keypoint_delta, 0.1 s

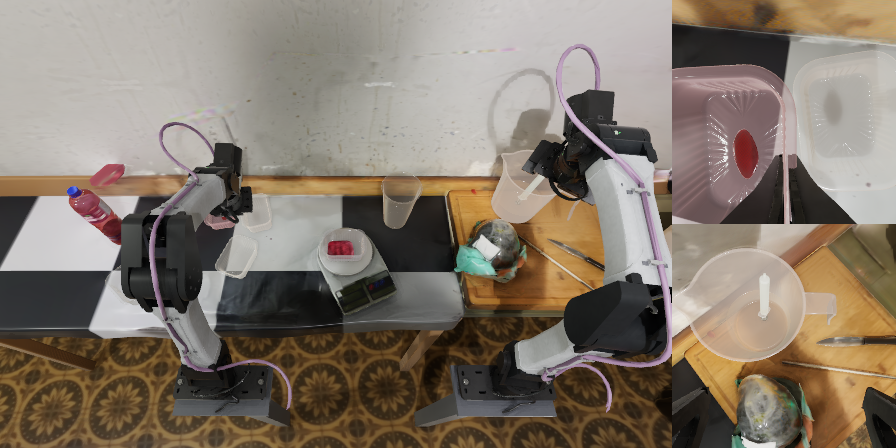R 458 590 474, 37 83 41, 76 -1 -65, 89. L -283 785 540, -18 92 36, 98 13 15, 2. Camera 883, -1 85 53, 100 2 0

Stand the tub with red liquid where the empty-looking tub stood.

R500500500497500503503500497 L573485505494500498503501500
